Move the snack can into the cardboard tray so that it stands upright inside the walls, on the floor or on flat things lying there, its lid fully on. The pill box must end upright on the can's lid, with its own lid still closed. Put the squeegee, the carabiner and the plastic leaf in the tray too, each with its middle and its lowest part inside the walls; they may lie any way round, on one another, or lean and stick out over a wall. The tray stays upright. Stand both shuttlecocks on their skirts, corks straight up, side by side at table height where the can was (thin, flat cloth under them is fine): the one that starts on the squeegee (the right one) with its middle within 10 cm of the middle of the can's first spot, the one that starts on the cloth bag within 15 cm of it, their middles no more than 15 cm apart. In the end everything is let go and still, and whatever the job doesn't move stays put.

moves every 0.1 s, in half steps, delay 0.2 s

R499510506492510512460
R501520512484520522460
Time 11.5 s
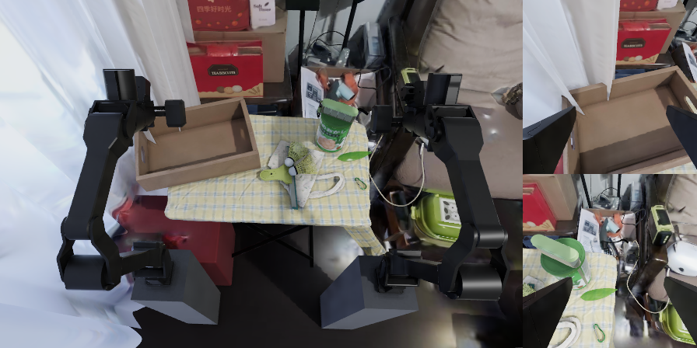C559 R588652386501566575600499499086 L433652389502564577600499498085

R501532520475536536472
R501542524469546544493
R502546528467554546507
R500546529467556542500
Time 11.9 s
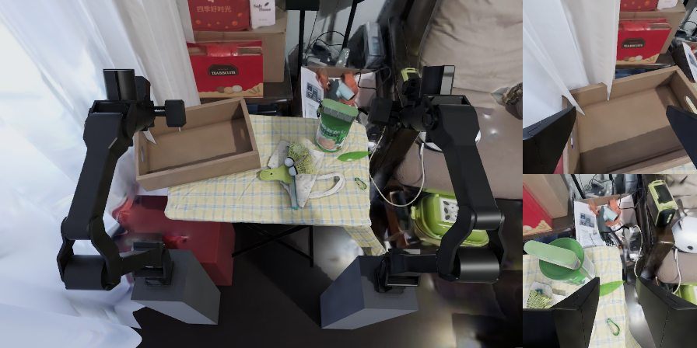C559 R589657388501575566597515481039 L432652389502564577600499498085

R502546528466560539500
R502546528465562537500
R500552527464562531500
R500560527463564527500
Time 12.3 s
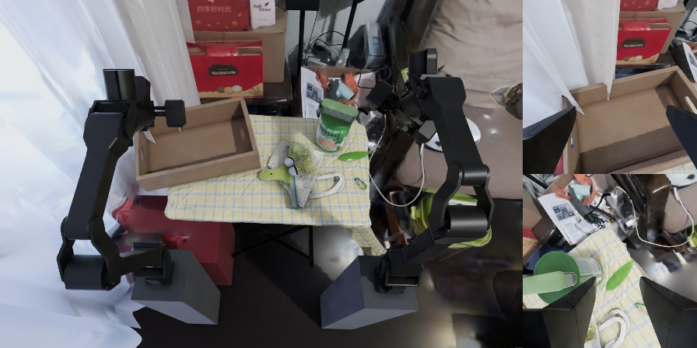C559 R589668394501589545574530439040 L432652389502564577600499498085

R502580526460564521500
R501596524458562516500
R500616516463542508500
R498626509470522503500
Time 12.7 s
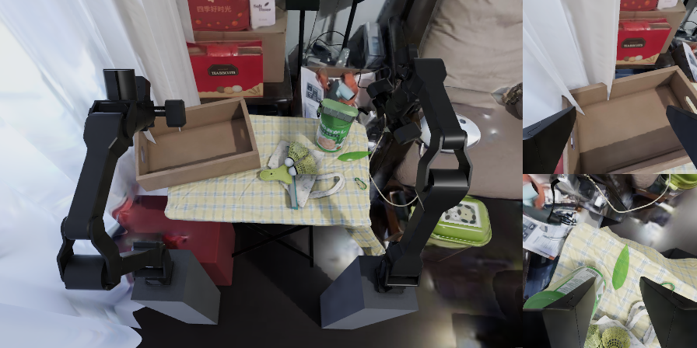C559 R590682399501598518534517407040 L432652389502564577600499498085

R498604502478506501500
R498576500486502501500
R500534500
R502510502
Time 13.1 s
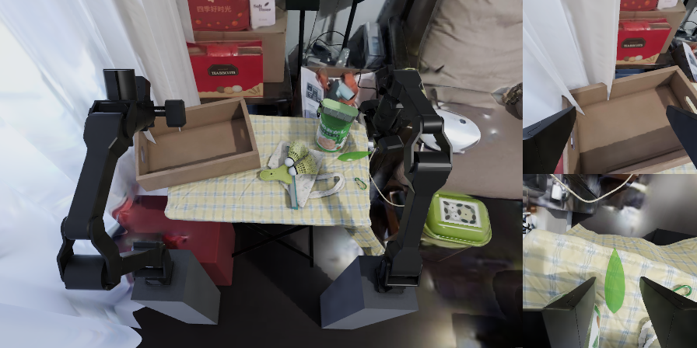C559 R590705399500600498520498402040 L432652389502564577600499498085

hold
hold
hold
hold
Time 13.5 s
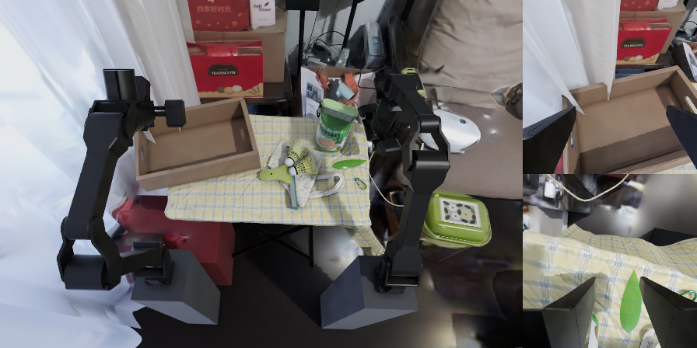C559 R590708399500600496519496402040 L432652389502564577600499498085

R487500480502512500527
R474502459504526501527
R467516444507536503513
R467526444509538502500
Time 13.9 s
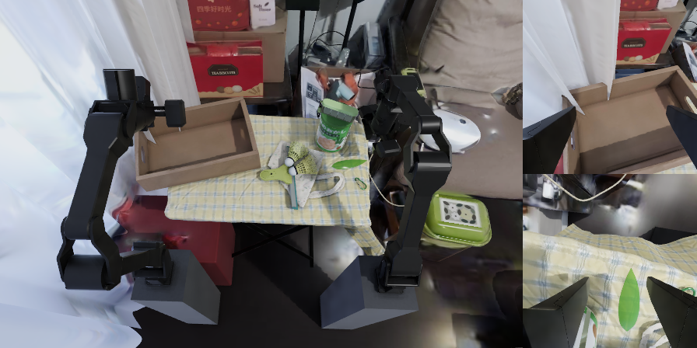C559 R588707396500600497514497401063 L432652389502564577600499498085

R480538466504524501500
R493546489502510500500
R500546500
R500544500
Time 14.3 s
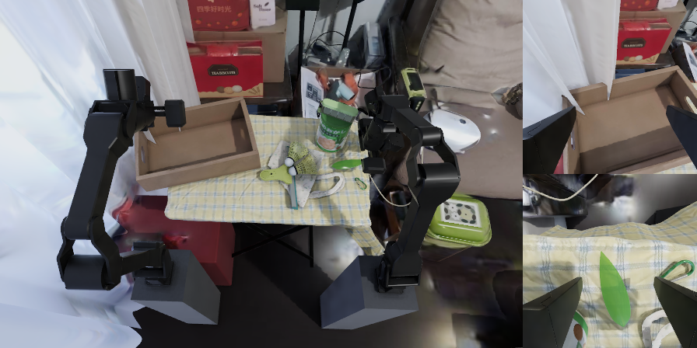C559 R583713388500600501493501400068 L432652389502564577600499498085

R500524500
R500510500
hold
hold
